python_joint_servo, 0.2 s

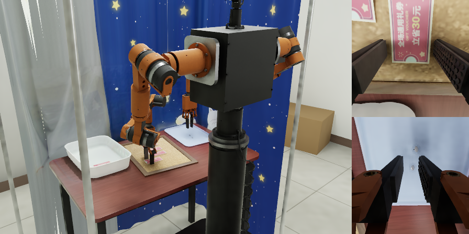R joints 146 -81 -112 -54 24 106 23, 543 -283 79, 0 -1 -100, -18 -98 1, 19. L joints -112 -101 146 -77 -12 97 42, 438 90 15, 1 -1 -100, -98 18 -1, 57. Camera -815 964 804, 72 -60 -34, -64 -77 0
right.servo_j([2.556, -1.414, -1.957, -0.947, 0.412, 1.856, 0.397])
right.gripper.move(0.019)
left.servo_j([-1.953, -1.756, 2.554, -1.345, -0.218, 1.701, 0.741])
left.gripper.move(0.057)

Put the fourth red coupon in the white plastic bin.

right.servo_j([2.551, -1.419, -1.942, -0.963, 0.394, 1.866, 0.408])
right.gripper.move(0.021)
left.gripper.move(0.051)
